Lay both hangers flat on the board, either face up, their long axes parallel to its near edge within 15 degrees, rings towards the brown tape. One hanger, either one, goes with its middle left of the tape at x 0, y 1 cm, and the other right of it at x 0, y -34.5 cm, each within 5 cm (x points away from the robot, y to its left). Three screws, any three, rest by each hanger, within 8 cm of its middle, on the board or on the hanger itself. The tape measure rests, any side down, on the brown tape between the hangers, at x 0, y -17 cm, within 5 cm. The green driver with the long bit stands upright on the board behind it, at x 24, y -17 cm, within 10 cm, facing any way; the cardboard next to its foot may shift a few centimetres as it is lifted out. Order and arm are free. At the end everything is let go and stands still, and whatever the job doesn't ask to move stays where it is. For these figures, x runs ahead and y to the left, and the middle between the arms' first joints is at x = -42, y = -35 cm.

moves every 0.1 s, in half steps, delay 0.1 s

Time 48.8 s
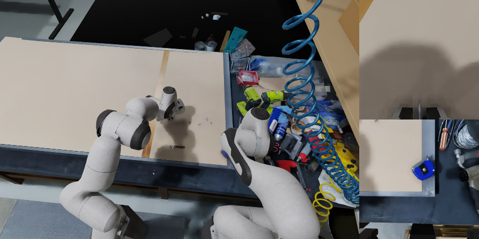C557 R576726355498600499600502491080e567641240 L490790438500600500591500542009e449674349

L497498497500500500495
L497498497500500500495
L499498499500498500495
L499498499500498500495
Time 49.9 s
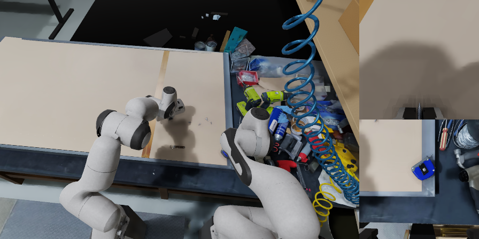C557 R576726355498600499600502491080e567641240 L490790438500600500591500542007e449673349

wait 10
L499492499
L499482499
L494460497
L490440495500502500500
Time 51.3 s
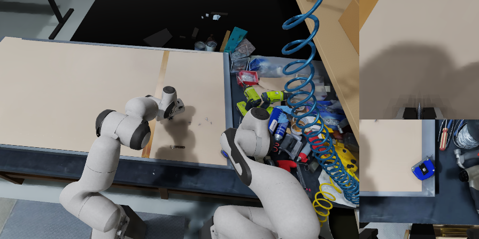C557 R576726355498600499600502491080e567641240 L489787438500600500591500542007e448671347

L454444479500510500500
L418454464500516500500
L368476442500526500500
L332490426500532500500
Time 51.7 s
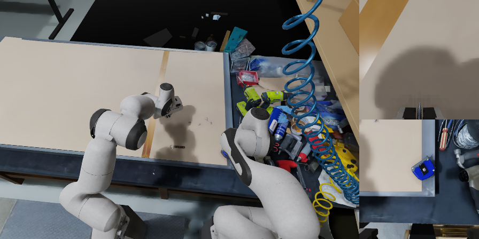C557 R576726355498600499600502491080e567641240 L481781435500600499592501539007e444664344

L314496418501536499500
L310496411501538499500
L314494409504540499500
L321492411504540499500
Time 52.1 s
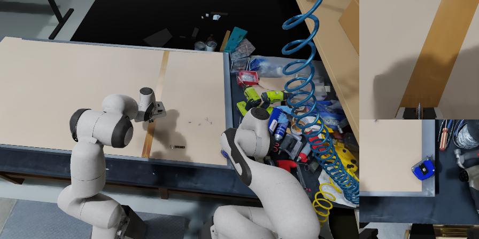C557 R576726355498600499600502491080e567641240 L452782424499600498597501523007e432655338

L326490413504540499500
L327490414504540499500
L331494421504538499500
L334500424504538499500
